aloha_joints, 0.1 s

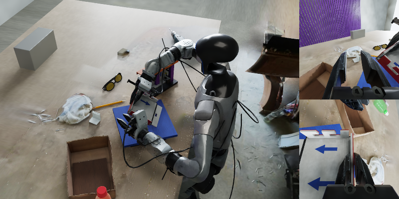R joints -87 -45 70 -7 39 25 32, 317 59 166, 23 71 -66, 86 17 48, 5. L joints 11 68 -7 -28 -47 -16 7, 309 174 185, 92 -37 9, -36 -92 -13, 24. Camera -112 938 1047, 28 -70 -66, -93 -38 0
[0.196, 1.179, -0.121, -0.489, -0.829, -0.272, 0.122, 0.30, -1.526, -0.792, 1.224, -0.114, 0.685, 0.444, 0.555, 0.06]

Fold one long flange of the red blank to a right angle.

[0.207, 1.185, -0.130, -0.478, -0.824, -0.253, 0.132, 0.29, -1.517, -0.696, 1.265, 0.255, 0.688, 0.187, 0.990, 0.00]
